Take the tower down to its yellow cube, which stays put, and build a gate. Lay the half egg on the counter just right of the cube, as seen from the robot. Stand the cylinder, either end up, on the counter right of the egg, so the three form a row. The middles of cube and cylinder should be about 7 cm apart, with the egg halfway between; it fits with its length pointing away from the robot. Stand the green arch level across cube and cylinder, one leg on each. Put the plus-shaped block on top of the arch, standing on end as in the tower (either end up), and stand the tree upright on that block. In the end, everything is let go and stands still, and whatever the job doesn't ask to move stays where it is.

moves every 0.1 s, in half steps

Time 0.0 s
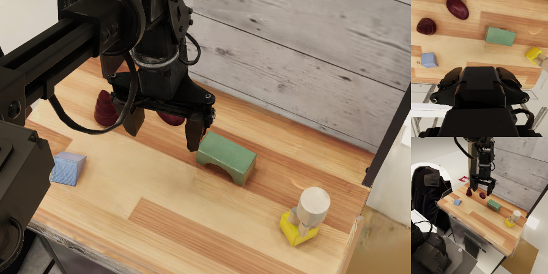C559 R490624326504599487406508533052

R524500490502488500500
R550500481504474501500
R562502475506474503500
R566500474507476505500
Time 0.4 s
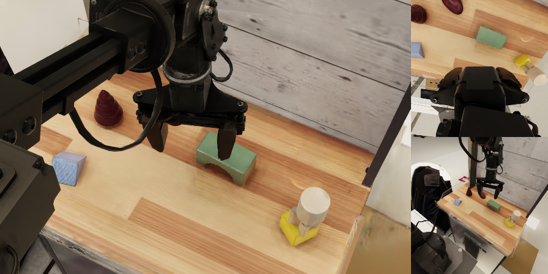C559 R499625322503599489401505514052

R569500478507474503500
R573500481508474501500
R573502479508472501500
R570502476507474503500
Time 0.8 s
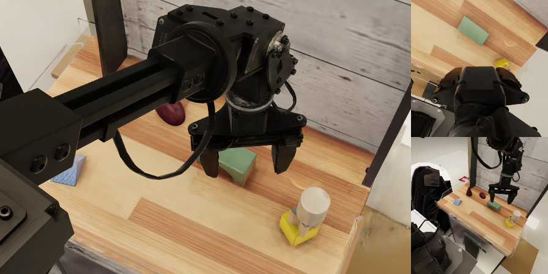C559 R509625317502600494400502493052

R545500486504488501500
R541504487502490500500
R541504489504482501500
R541504487504486501500
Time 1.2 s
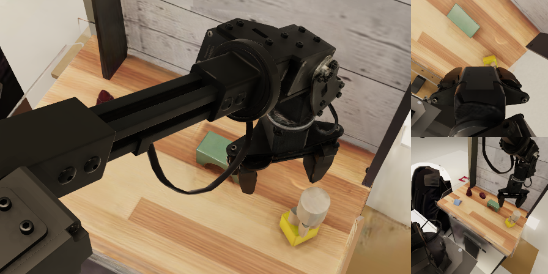C559 R518625314501600498402500479052

R534504490502492500500
R527506495502492500500
R523506496504492501500
R523506496502494500500
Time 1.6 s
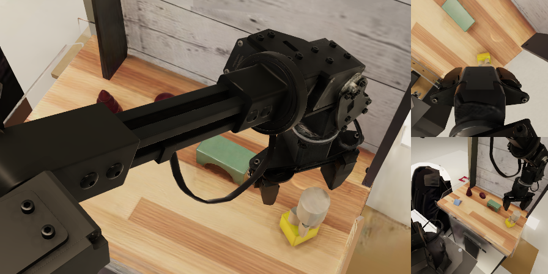C559 R522625312499600499404499473052

R523506496502494500500
R521506498502492500500
R521506496502494498500
R516504499
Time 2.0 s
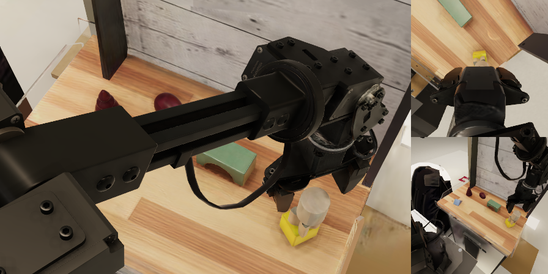C559 R525626311499600500405499468052

R512504500
R507502503
R507502503
R507502503
R507502503
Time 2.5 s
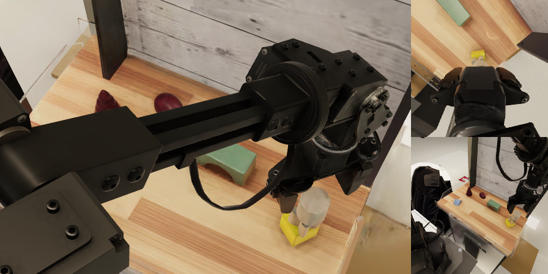C559 R526626311499600500405500468052

R504502501
hold
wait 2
R494522499498500502500
R486544497
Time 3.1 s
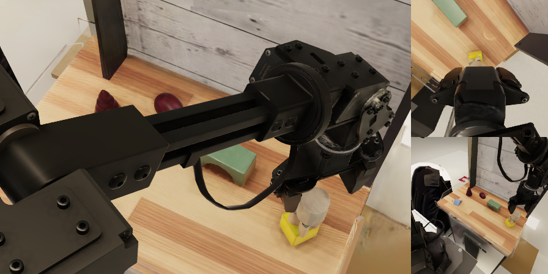C559 R527627312501600501405501468052

R485544493497500504500
R487538493495496505500
R494520497
R494508499
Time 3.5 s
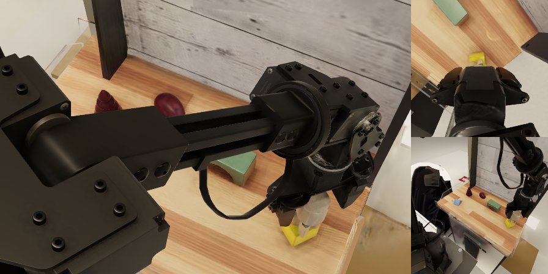C559 R526634311500600500405500468052

R493500497498500502460
R491496496498500502460
R498496500500500502462
R501498504500498502473
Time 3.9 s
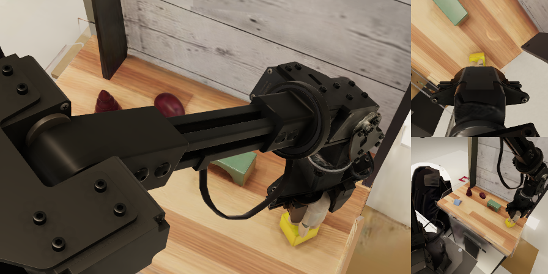C559 R526634311500600500405500468028

R504474499498494498473
R506452491498490498473
R501468474498480500490
R501482460500470498490
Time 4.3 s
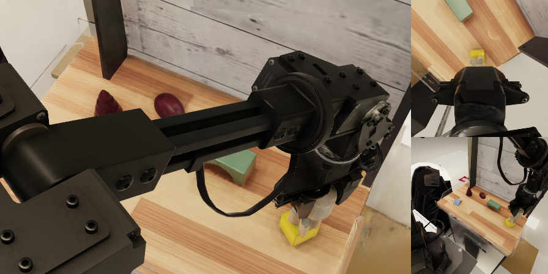C559 R527629309500600501410500456028

R499514453500468502490
R496534457499468504490
R496542469498466502490
R497544475498466502490
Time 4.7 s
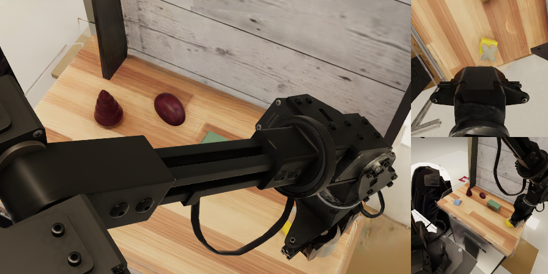C559 R527634302500600500425500434028

R495544483500468502490
R495542485497474504490
R494534489497480504490
R495528493498484502490
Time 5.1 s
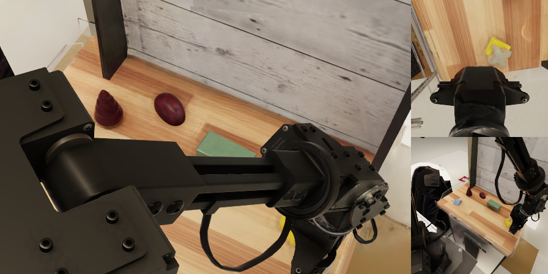C559 R528641300500600500439500421028

R493522495498488502490
R493520495500490502490
R494518497500490502490
R494518497498492502490
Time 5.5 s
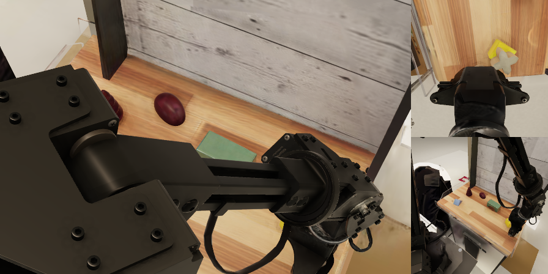C559 R528645300500600500445500417028

R495518495498492502490
R495514495500492502490
R493510495
R494504497
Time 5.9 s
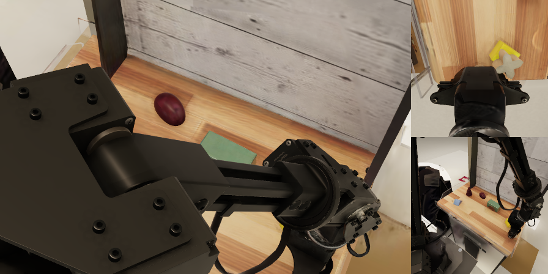C559 R528647300500600500449500414028

R494502497
R494502497
R494502497
hold
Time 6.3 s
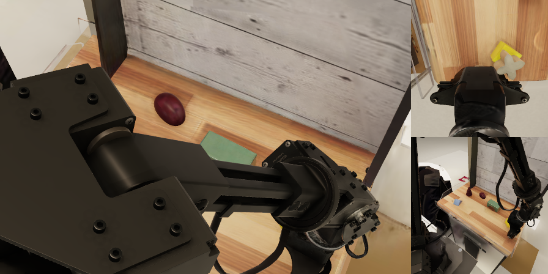C559 R527647299499600500449499414028

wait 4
R508496500
R515494497
R511496498
R506498499
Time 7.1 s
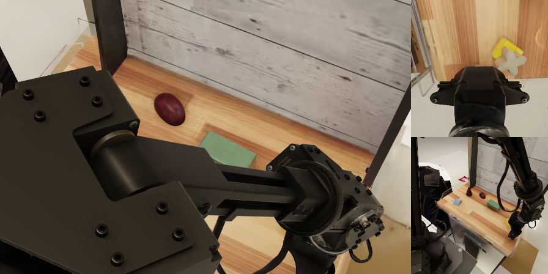C559 R528647299499600500448500414028

hold
hold
R502502500500498498514
R498508500500498500511
R502472500500506500509
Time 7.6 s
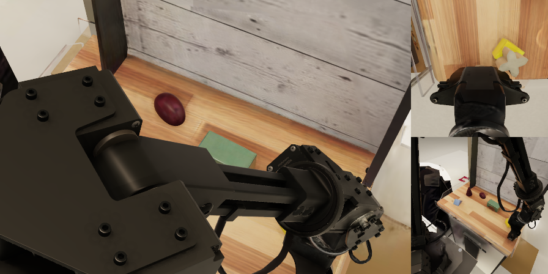C559 R528647298498600499449499414038

R506434501500512498500
R504418513501522496500
R503414525501532492500
R495430540501534496514
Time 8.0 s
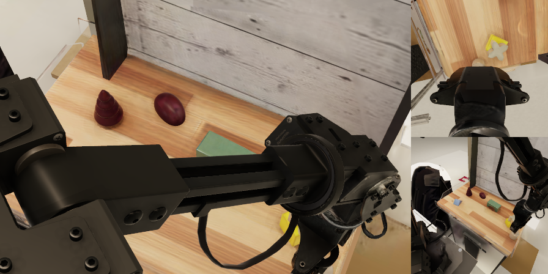C559 R528634300498600500432499427041

R492440555501532496514
R493472548501520496508
R496496530501508496500
R499504516498506498500
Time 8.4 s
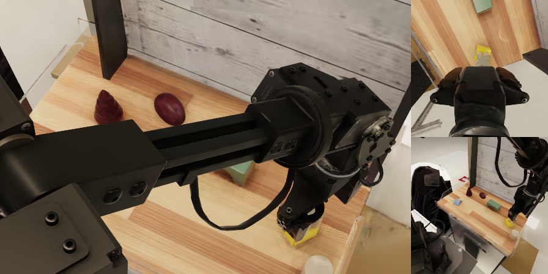C559 R526629307499600501422500438051

R499504514498504498500
R499508514498506500500
R499508514498506500500
R499506514500504498500
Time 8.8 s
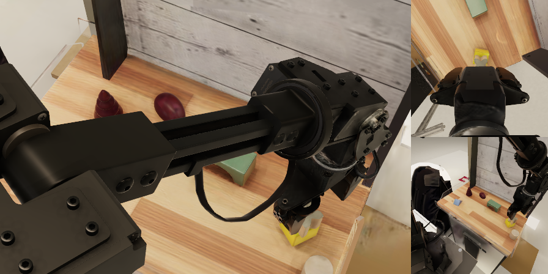C559 R526630309498600500419498442051

R500502510
R501500506
R501500504
R499500504
R501498506
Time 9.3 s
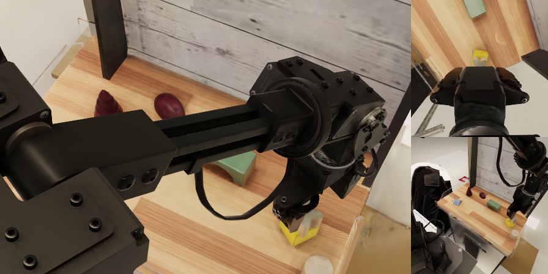C559 R526631310499600500419499442051

R501498506
hold
hold
hold
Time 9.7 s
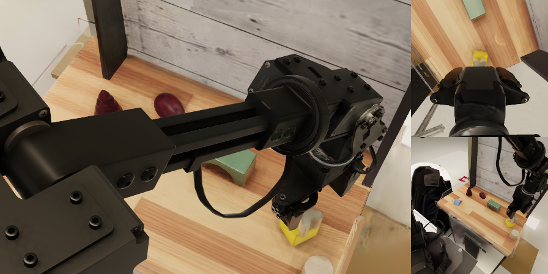C559 R526631310499600500419499442051

hold
R496526497498502500500
R491554492
R489556492497502504500
R488546490497504506500
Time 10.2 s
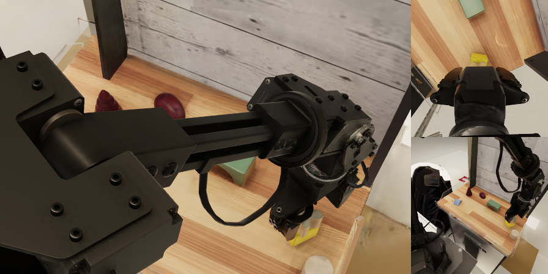C559 R526638310501600500418501443051

R493524495
R494510497
R494500497500500502460
R495496495498500502460
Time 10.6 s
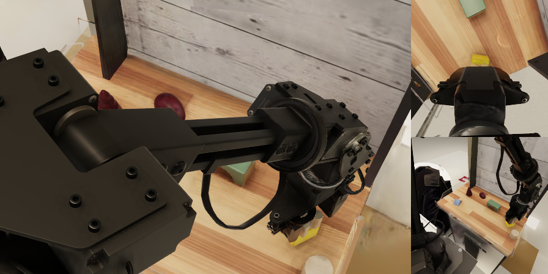C559 R526640310500600500417500444031

R496498499498500502463
R502500502500500502478
R504478503502500500478
R500462502500502500478
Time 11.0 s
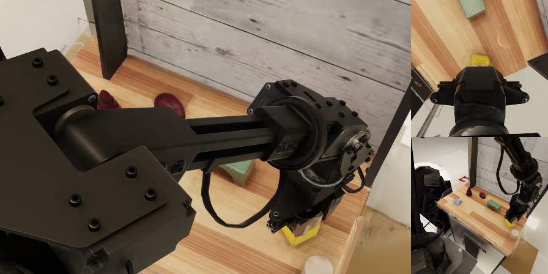C559 R525639310499600499417499444023

R501470527500510500490
R503486551500518500490
R498510563500518502490
R494526556497516504490
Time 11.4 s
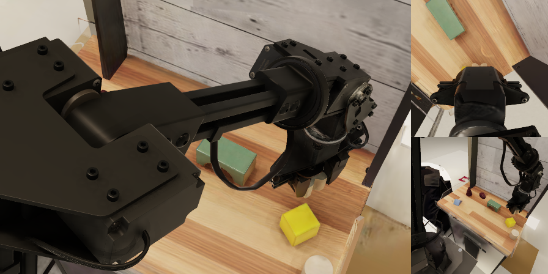C559 R527637320501600501411501455023

R495524546497514504490
R496516532498508502490
R496520520500506502490
R498524510500506502490
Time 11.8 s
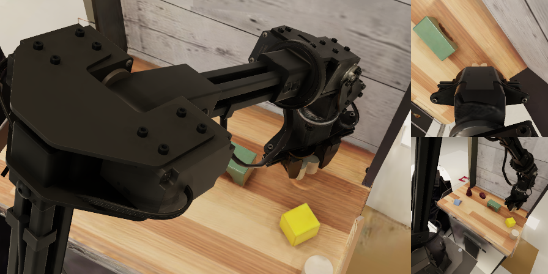C559 R526640326500600500408500461023

R499524506500506502490
R500516508500506500490
R501514506
R501514506500504500490
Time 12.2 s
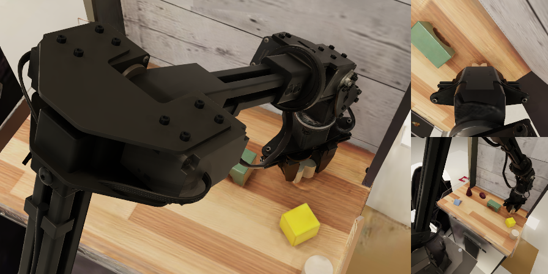C559 R526645327499600499406499465023

R501514506
R499514506502504500490
R499510504
R500504500
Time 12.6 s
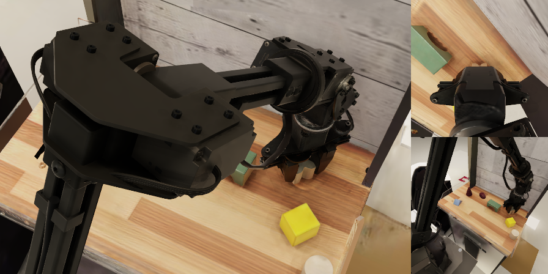C559 R526647328500600500406500467023

hold
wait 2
R501504494498500500530
R503508486498498502530
R504480489500498502524
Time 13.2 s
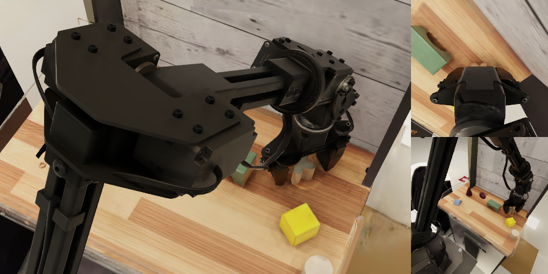C559 R527647328500600500406500466049

R505452493500498500506
R501448474500494500500
R495450452500490500500
R495468442500492502500
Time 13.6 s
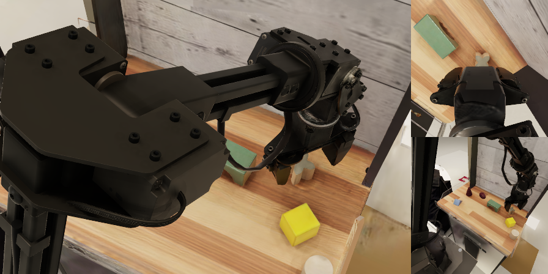C559 R526639324501600501408501461051

R496488446500496502500
R498494455502498502500
R497494463502498502500
R499494473
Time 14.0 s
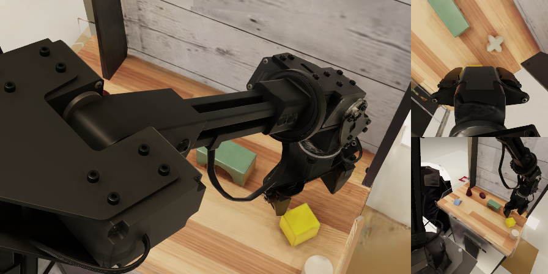C559 R525638316499600500409499458051

R499498482502498498500
R499504484
R499506484500498500500
R499508484
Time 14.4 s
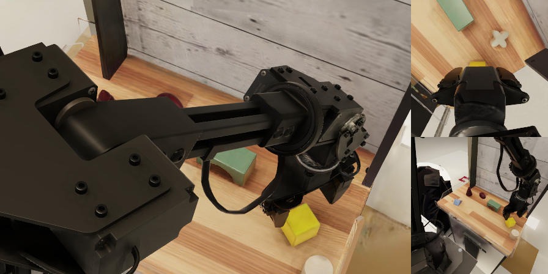C559 R525639313500600500410500456051

R501506484502498500500
R499506484
R500502490
R501498496
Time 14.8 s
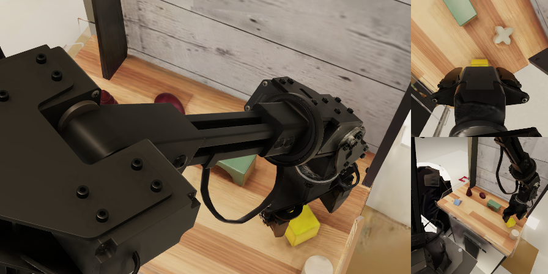C559 R525641312499600500410500455051

R501496496
R501496496
R501498496
R501498496
hold
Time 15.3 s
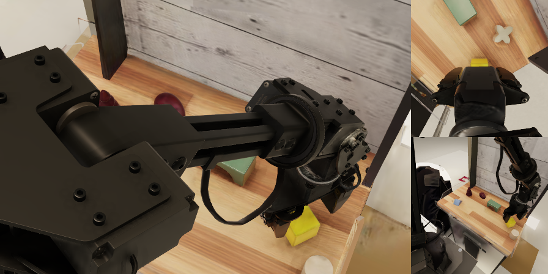C559 R525640311499600501410500456051

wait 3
R496522501498498502500
R493542503498496502500
R494532501
R492530499
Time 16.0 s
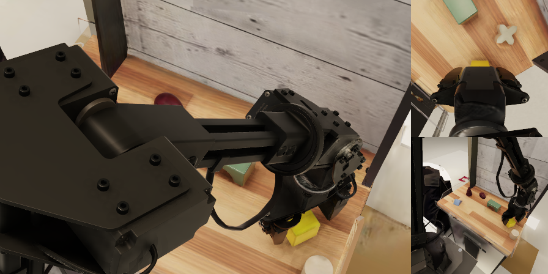C559 R525644311500600501411500455051

R498528502
R496524499
R496514497
R496502501498498502460
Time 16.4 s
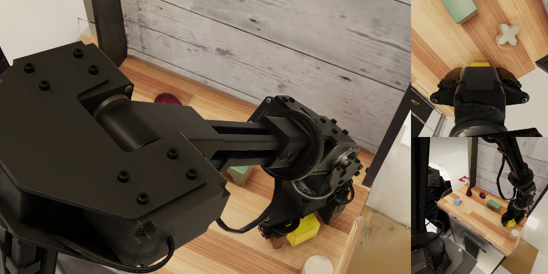C559 R525647311500600501411500455045

R496498501498498502460
R500498502500498500462
R503502507500498500472
R503498507500498500472
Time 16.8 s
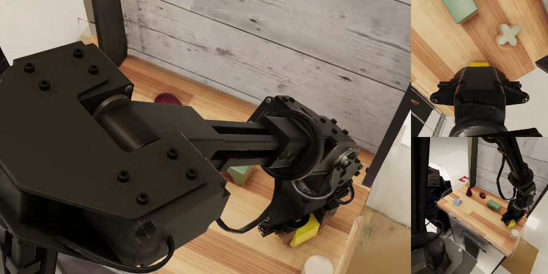C559 R525647311500600501411500455029

R503492505500500498472
R495496505
R487502504
R483502503500500500490
R483502503
R483502503
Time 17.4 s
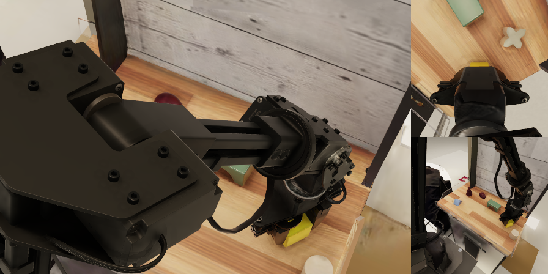C559 R523647311499600500411500454029

R485500505
R489500506
R493500505
R495500505
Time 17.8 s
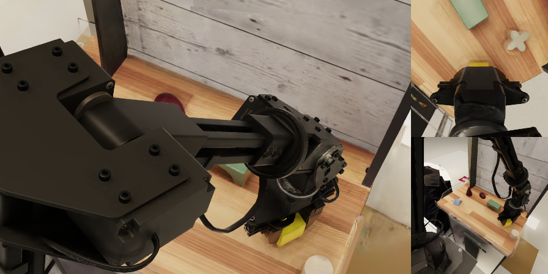C559 R521647311499600500411499454029

R497502504
R497500504
R497500504
R497500504
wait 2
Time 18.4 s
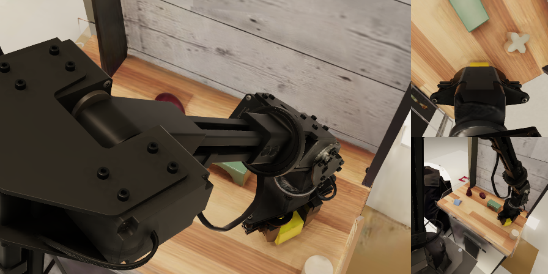C559 R521647312499600500411500454029

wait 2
R503504496500500500524
R503508493498500502524
R495478503498498502520
R489448516498496500500
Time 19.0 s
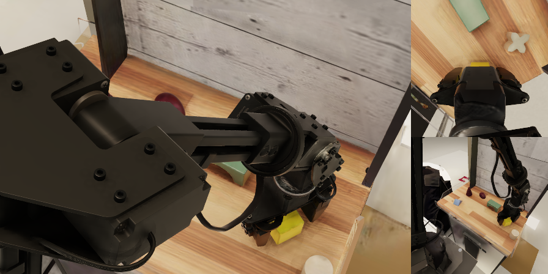C559 R520645312499600500411499455051

R477444536
R466452551503494496500
R460464550500492498500
R458476551498492500500
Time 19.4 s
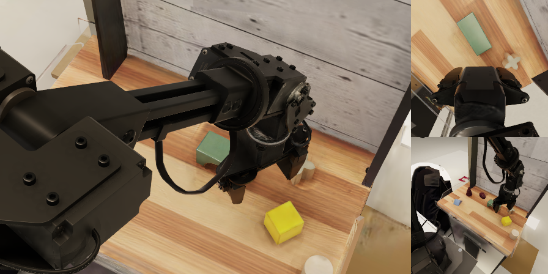C559 R513637321500600501411500453051

R455486555498492500500
R456492553496492501500
R456496553498492502500
R453502554498494500500
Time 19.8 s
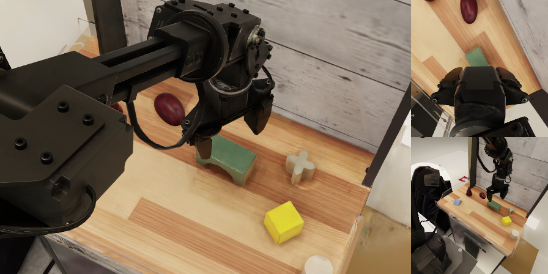C559 R505634332500600502413501451051

R452506552496494501500
R454514552496492501500
R459520547496494499500
R464520540496494499500
